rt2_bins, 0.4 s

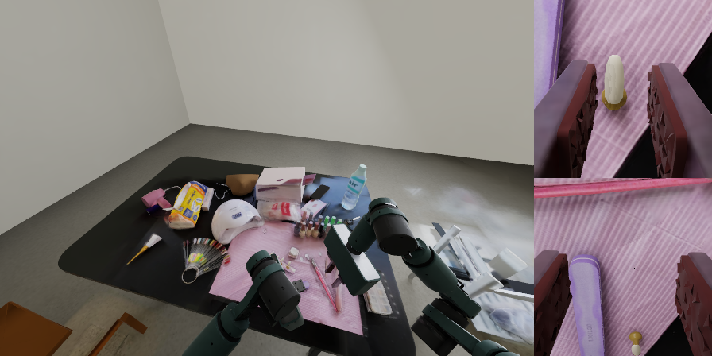R 399 -194 104, -3 16 -99, -98 -20 0, 32. L 359 -71 50, 10 -30 -95, -95 -31 0, 16. Base. Camera 156 0 654, 79 -1 -61, -1 -100 0

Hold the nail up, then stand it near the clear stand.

0 128 128 128 128 128 128 161 130 130 118 129 128 123 207 128 128 128
